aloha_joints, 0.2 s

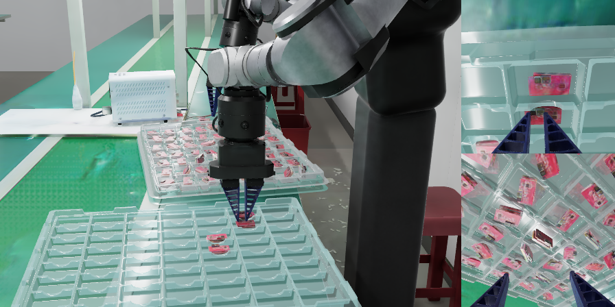R joints -26 -53 26 -129 -55 87 93, 315 -154 112, 16 20 -97, -80 60 -1, 58. L joints -47 54 -66 -113 53 83 102, 273 201 6, 0 5 -100, -99 -13 -1, 14. Camera 283 1198 464, 1 -95 -32, -100 -1 0
[-0.818, 0.943, -1.148, -1.975, 0.919, 1.449, 1.777, 0.14, -0.450, -0.919, 0.461, -2.257, -0.960, 1.516, 1.618, 0.56]

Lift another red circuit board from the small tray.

[-0.818, 0.943, -1.148, -1.974, 0.919, 1.449, 1.777, 0.06, -0.450, -0.919, 0.461, -2.257, -0.960, 1.516, 1.618, 0.56]
